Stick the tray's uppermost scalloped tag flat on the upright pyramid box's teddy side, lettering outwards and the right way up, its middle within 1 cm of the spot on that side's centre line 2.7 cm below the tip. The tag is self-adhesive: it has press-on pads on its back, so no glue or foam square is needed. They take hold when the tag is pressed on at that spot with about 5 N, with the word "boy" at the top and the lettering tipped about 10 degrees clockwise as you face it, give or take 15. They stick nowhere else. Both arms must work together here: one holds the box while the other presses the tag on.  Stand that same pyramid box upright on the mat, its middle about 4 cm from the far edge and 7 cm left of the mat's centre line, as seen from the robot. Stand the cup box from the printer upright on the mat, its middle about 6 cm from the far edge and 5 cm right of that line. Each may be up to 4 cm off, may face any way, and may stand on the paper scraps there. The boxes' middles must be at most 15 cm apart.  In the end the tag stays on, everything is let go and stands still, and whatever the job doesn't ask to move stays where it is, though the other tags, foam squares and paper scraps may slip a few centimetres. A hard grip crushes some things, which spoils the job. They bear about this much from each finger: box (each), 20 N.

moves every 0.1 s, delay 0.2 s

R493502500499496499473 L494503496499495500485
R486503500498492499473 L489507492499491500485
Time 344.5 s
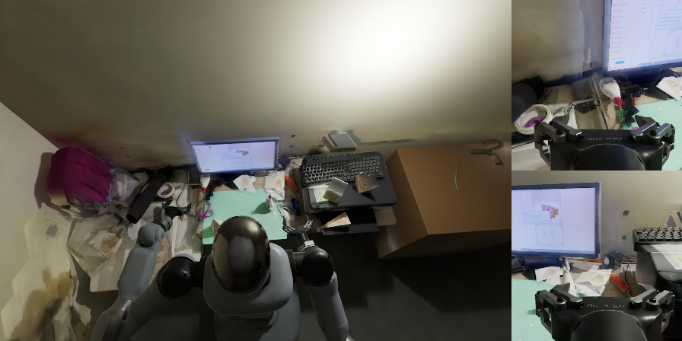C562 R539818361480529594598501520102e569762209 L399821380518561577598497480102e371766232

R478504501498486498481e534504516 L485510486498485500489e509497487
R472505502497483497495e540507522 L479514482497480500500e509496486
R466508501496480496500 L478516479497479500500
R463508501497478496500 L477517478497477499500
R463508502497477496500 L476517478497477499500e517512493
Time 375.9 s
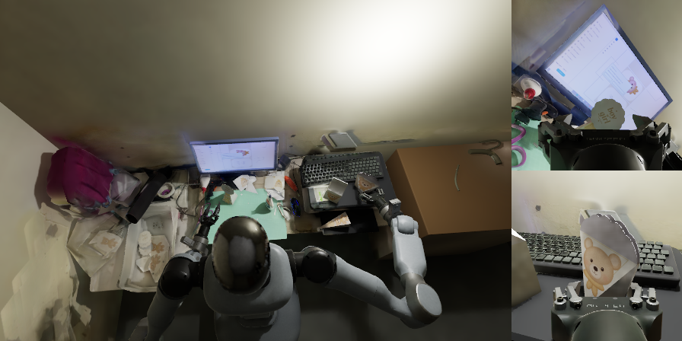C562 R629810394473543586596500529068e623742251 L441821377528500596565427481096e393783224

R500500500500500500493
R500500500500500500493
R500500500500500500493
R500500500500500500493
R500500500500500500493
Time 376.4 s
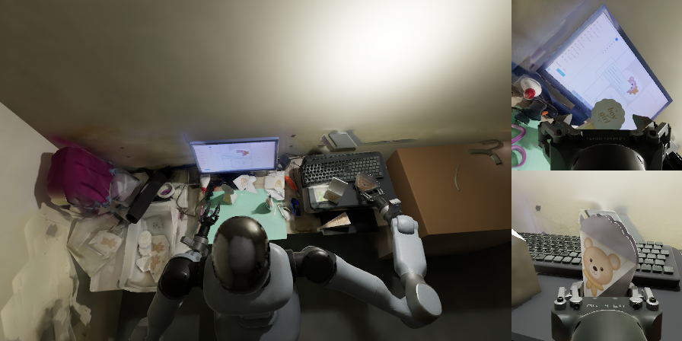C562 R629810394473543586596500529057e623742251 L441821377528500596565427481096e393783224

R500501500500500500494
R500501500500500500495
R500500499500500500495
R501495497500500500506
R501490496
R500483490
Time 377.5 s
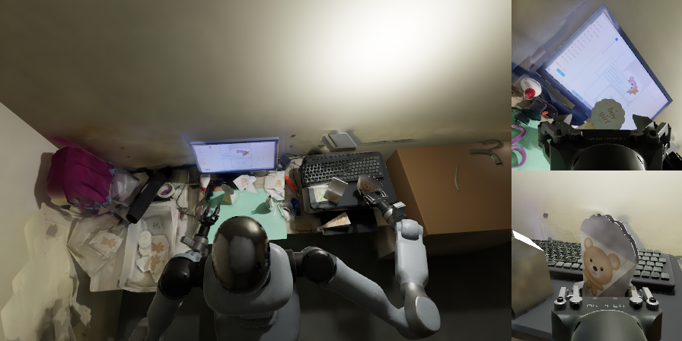C562 R627802386472542587595500530054e617742241 L441821377528500596565427481096e393783224

R468499449503497501500
R460499450503497501500
R450504459502497501506
R442507467502496502500e465498470
R436507479502496502500e471501477
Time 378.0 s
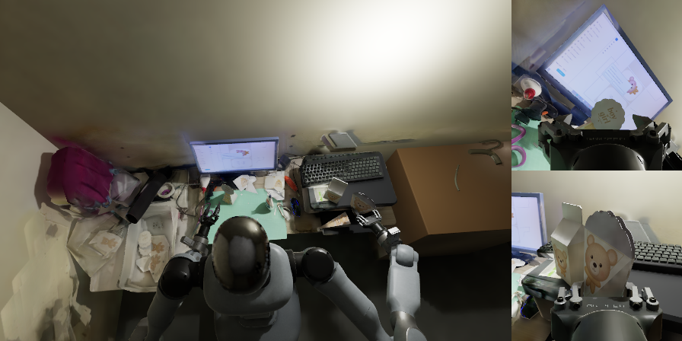C562 R612802362468537587594499535058e602740221 L441821377528500596565427481096e393783224

R435509486501496501500
R432507493500496501500
R432507496499497501500
R431506500498497500506
R431505503497496500500
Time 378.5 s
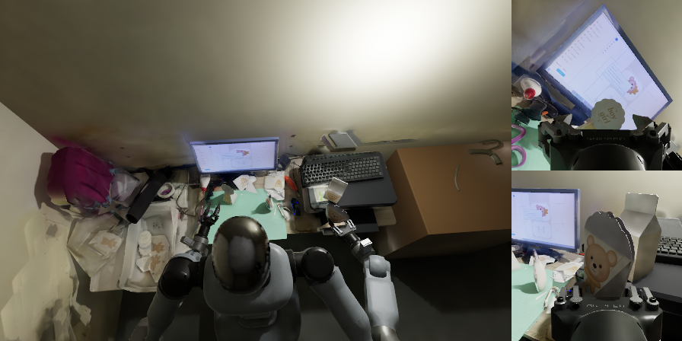C562 R581807353463536586592499540054e590740212 L441821377528500596565427481096e393783224

R431502509497496499500
R431500513496497499500
R430498515496497499500
R430498515496496499500
R430497516496496499500
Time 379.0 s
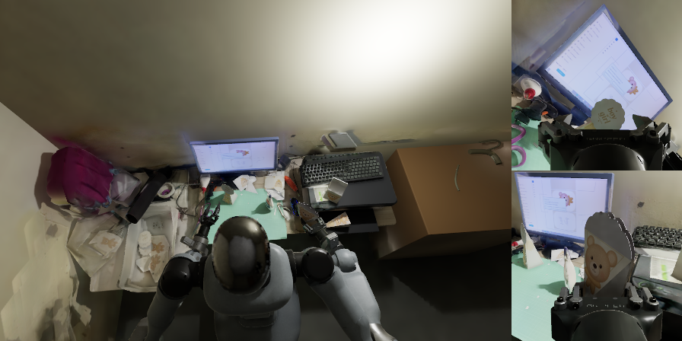C562 R549812357462544581590499543052e591746215 L441821377528500596565427481096e393783224

R430497516496497499500e510564541
R429496516497496499500e500574549
R429496516497496499500
R432500520497497500500
R433502524498499501500
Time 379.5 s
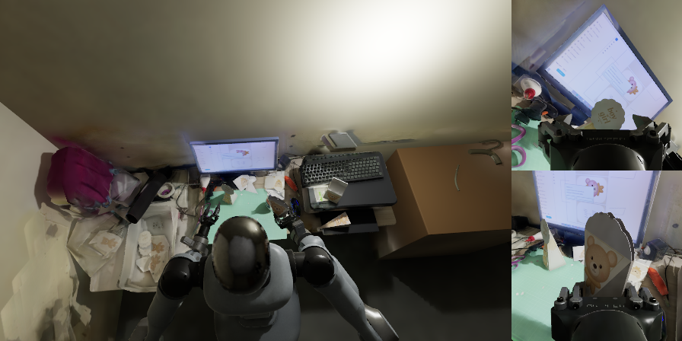C562 R517815364461555574588499547052e597773235 L441821377528500596565427481096e393783224

R444517531501499498500e504540607
R450525539504501499500e472540569
R463535544505504502500
R475538546507506504500
R485543541506507503500
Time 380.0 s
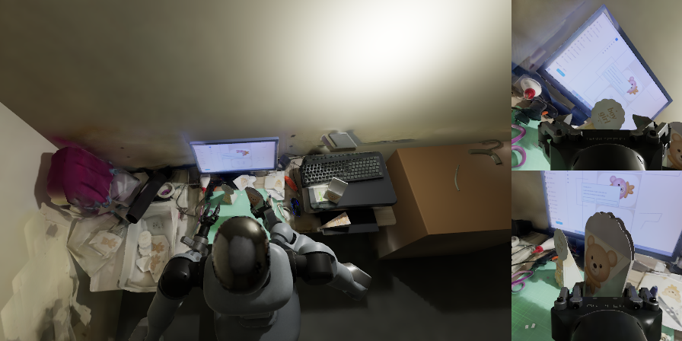C562 R490821380462553576590500545052e594798275 L441821377528500596565427481096e393783224

R488545534504506502500e478513518
R492543523503504501500e484509514
R495540516502503500500
R496535507
R498529503
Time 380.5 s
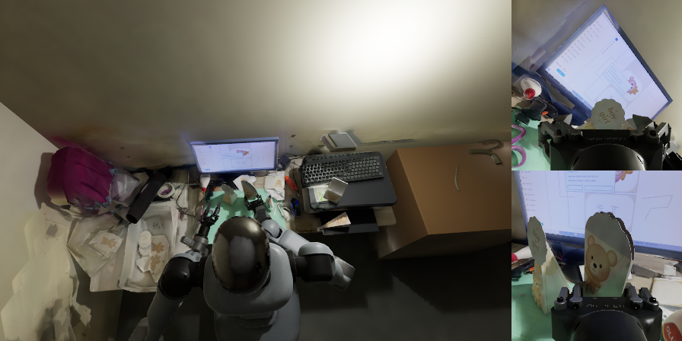C562 R483841398468544584594500535052e583805284 L441821377528500596565427481096e393783224

R500520501500501500500
R499514500
R498506500
R499502500
hold
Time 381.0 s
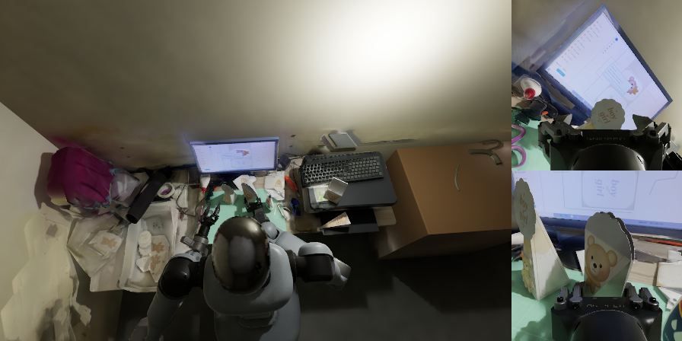C562 R483852399470544585594500534052e580807284 L441821377528500596565427481096e393783224

hold
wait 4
R500500500500500500514
R500500500500500500513
R500500500500500500509
hold
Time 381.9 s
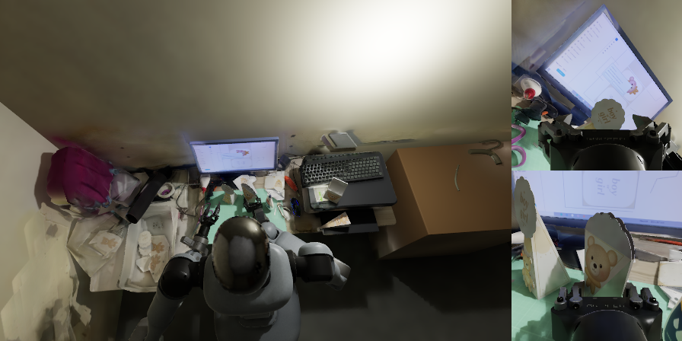C562 R482852399469544585594500534059e579807284 L441821377528500596565427481096e393783224

hold
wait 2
R502495494
R504491487500499500500
R508481476499497499500
R512474470498496499500
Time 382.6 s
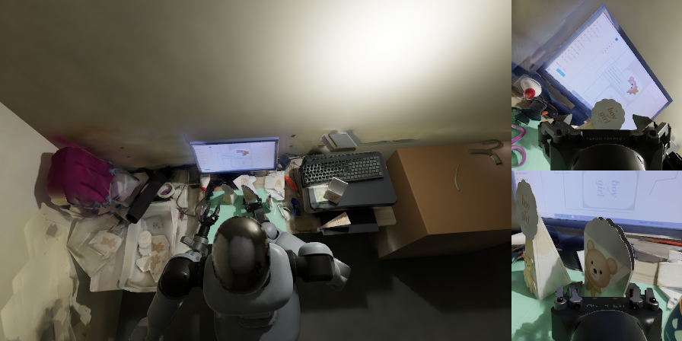C562 R483851398469543585594501534064e581806283 L441821377528500596565427481096e393783224

R511465468497496499500
R511462468497496498500
R507466475498496500500
R506475481498497500500
R504488491
